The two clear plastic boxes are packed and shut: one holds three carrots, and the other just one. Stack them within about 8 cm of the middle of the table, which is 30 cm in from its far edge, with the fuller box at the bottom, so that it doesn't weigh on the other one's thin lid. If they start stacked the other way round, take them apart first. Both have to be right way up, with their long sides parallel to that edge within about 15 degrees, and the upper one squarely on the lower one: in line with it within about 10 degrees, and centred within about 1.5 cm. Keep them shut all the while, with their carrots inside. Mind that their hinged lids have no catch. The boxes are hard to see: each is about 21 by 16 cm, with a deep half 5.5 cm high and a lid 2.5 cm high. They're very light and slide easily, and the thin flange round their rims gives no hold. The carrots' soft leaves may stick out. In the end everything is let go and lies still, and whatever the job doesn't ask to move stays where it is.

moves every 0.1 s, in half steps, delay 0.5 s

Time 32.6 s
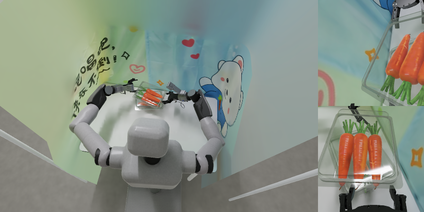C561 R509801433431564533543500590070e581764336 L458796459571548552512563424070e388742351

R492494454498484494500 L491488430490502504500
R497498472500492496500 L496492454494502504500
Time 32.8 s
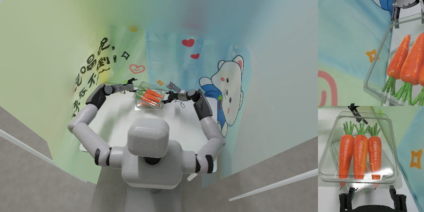C561 R508799432431564532542500591070e582764336 L457795458570549551512563423070e387741350

R497498472500492494500 L496498454492500502500
R494502458498488494500 L493502438488498503500
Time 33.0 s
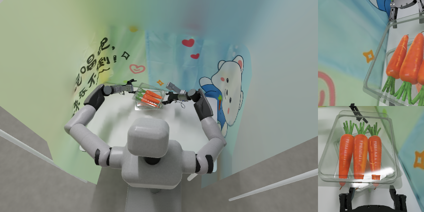C561 R508798429431566530540500592070e583763335 L456793453570552550511561421070e383739347

R493500470500490496500 L492502452492500502500
R495502470500490496500 L494502450492500500500e483496469
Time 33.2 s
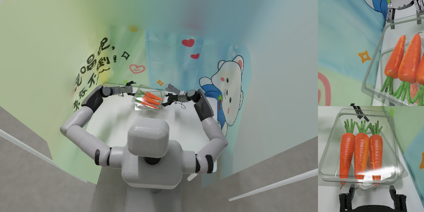C561 R507797423430568524533501594070e585763334 L455792445568556547510557419070e379736342

R492504458498488494500 L491502436488498501500e478492459
R493502470500492494500e518482499 L494500454490498500500
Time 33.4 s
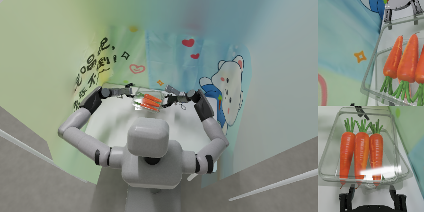C561 R507797421431568523532500595070e586762334 L455792442568557546509556418070e377735340

R493506468500490494500e518482499 L496502454490498500500
R494508460500488494500 L495504440488498501500
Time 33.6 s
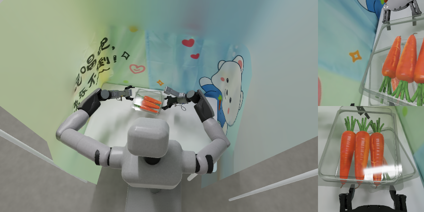C561 R506797417431570520527500596070e587761333 L453792436567560544509553416070e374733336

R493504470500490496500 L494504456492500500500
R493510470500490496500 L494510454490498498500
